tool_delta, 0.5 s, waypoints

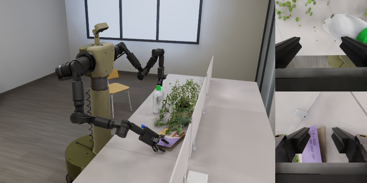R 186 917 1418, 77 62 17, -45 70 -55, 48. L 208 748 2148, -2 100 -2, -32 -3 -95, 78. Camera 958, 0 34 94, 100 0 0

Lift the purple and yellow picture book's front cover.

R504484514505497498503 L500500500500500500500
